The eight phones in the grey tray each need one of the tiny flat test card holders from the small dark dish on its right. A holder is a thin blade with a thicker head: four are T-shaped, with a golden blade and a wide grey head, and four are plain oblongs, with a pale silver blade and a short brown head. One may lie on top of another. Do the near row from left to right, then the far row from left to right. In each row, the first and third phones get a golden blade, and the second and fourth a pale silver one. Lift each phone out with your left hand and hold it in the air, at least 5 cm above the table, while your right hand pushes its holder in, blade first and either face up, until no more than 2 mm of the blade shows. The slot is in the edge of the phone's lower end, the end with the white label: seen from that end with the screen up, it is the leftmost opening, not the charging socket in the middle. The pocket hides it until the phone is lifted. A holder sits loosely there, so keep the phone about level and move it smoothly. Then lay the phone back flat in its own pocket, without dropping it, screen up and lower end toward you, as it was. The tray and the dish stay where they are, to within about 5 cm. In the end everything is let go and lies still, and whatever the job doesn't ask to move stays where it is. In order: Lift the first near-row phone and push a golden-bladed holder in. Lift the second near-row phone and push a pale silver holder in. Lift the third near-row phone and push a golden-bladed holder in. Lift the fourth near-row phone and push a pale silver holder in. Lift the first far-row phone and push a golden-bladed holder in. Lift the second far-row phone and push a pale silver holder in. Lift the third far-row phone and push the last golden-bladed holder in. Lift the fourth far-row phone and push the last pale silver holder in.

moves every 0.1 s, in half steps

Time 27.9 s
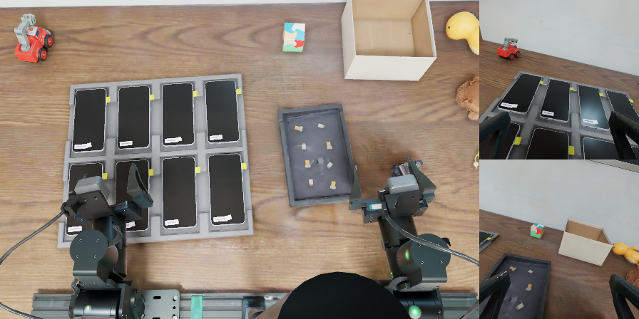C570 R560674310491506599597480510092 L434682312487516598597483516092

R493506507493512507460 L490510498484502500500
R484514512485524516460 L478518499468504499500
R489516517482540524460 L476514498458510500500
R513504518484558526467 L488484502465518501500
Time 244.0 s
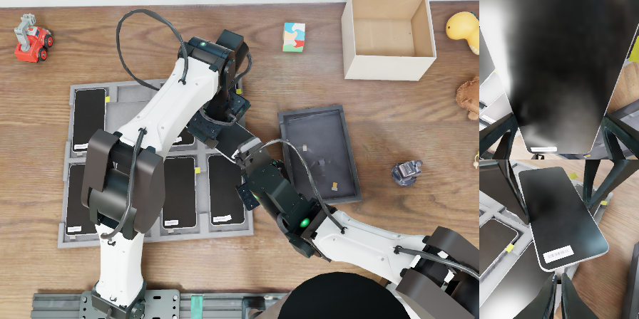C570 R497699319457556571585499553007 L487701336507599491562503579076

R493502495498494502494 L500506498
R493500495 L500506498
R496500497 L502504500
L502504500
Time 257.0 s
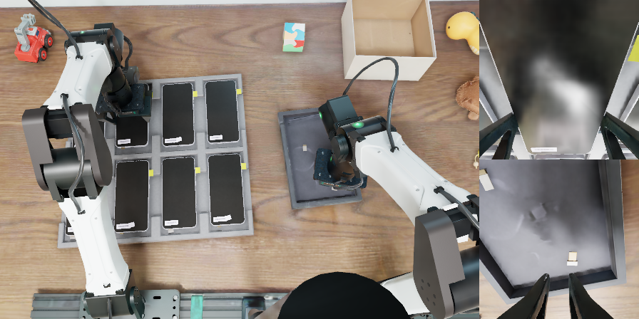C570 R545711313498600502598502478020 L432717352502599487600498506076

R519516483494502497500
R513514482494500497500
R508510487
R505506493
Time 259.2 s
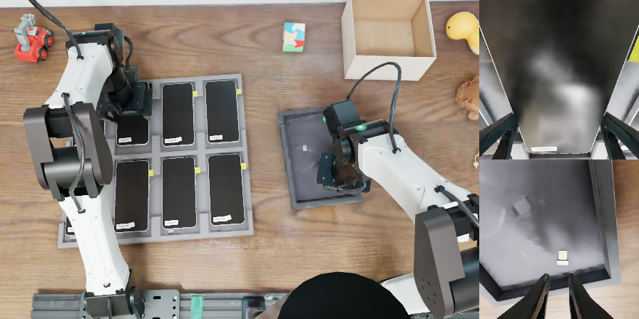C570 R547713311499600499597501478020 L432718353502599489600498506076

L500512486
L502508488
L501504492
L501504492
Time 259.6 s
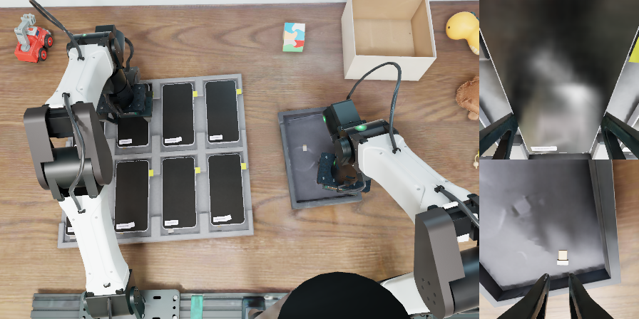C570 R547713311499600499597501478020 L432719353502599489600498506076

L501504494
L501504494
L501502496
hold
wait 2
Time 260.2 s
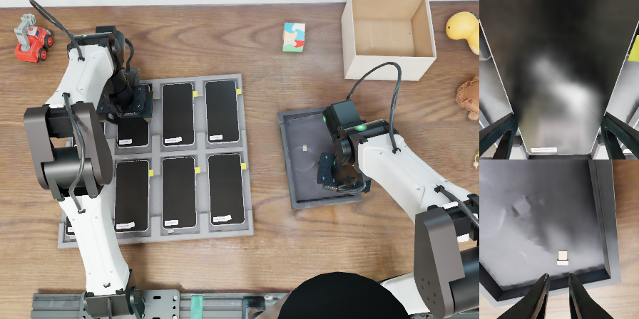C570 R547713311499600499597501478020 L432719353502599488600498506076

R501506506 L500500498500498500517
R504512515500496500500 L500500498500498500517
R507518519498494500500 L500480500500500500512
R507518523500492500500 L501456508
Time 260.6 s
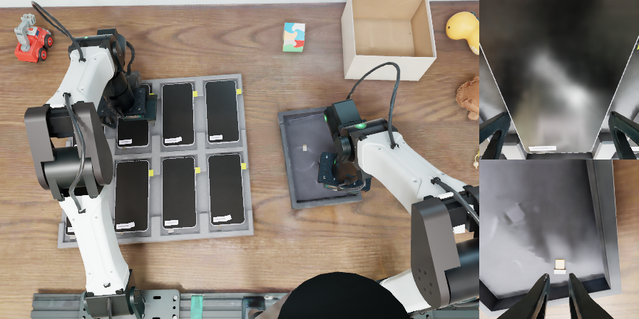C570 R548716312500600498598500478020 L432720349503599484600498506091

R502510525502492500500 L516434515506500501500
R500502524504494501500 L531412533514500500500
R499496522504496501500 L534414542518498501500
R497492522506496501500 L558432543520500501500
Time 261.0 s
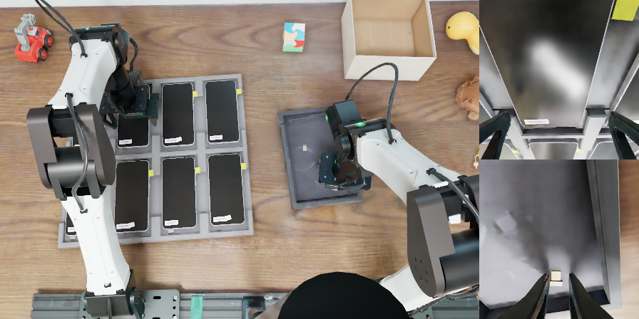C570 R549718312500600497598500480020 L435714348502598480600499507091

R497490522506498501500 L577448540520500501500
R495490521506498501500 L592456536518500501500
R495490519 L571456537518498501500
R495490519 L561464536518496499500
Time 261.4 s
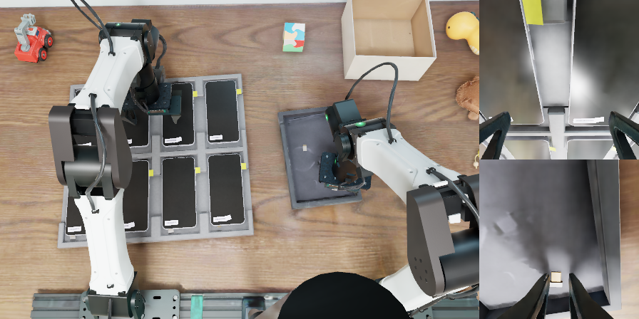C570 R549718313500600497598500480020 L447713349500598481600501504091

R495490519 L554472532516494498500
R498492516 L554478532514494498500
R499496508 L556480533515498496500
L549484534515498496500
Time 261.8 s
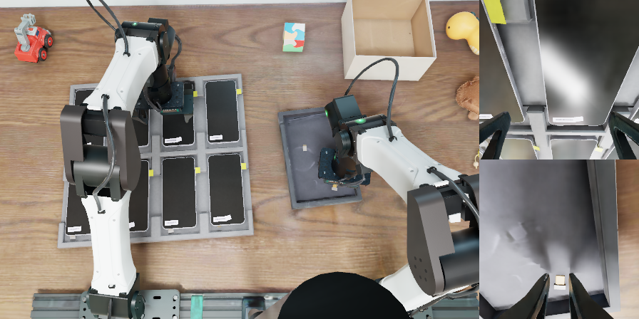C570 R549717315499600499598501481020 L454713350499598482600502505091

L536486532513498496500
L525490532513498496500
L521494534515498494500
L520496531515498494500
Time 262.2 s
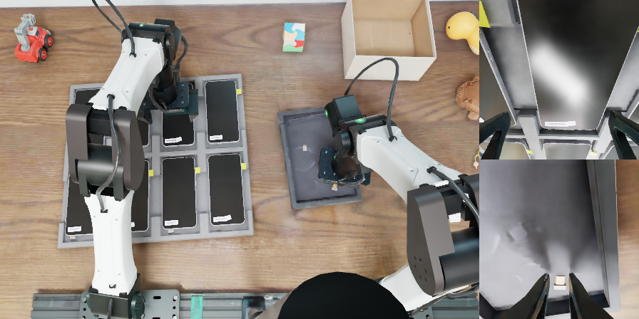C570 R549717315499600499598501481020 L455714351499599484600502507091

L518500525511500496500
L518504517507500495500
L518510513507500497500
L519508511505500497500
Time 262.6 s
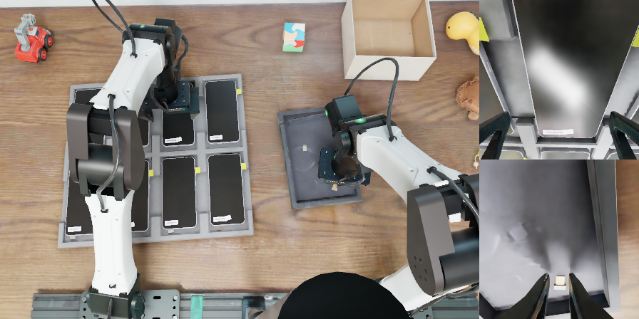C570 R548717315499600499598501481020 L456715352499599486600502507091

L517502509
L516496513505502497500
L514494514507502495500
L514494514507502495500
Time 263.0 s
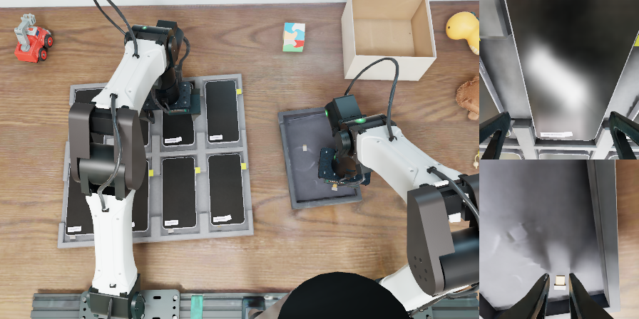C570 R548717315499600499598501481020 L456716352499599485600502507091

L512492512505502497500
L511492508
L507492509
L504492511
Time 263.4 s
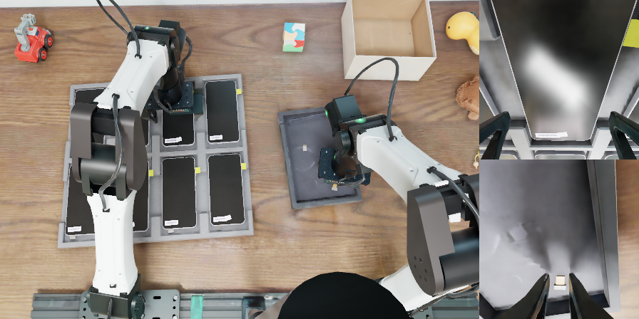C570 R548717315499600499598501481020 L458716352500599486600501506091

L500492510
L501494508
L499498506
hold
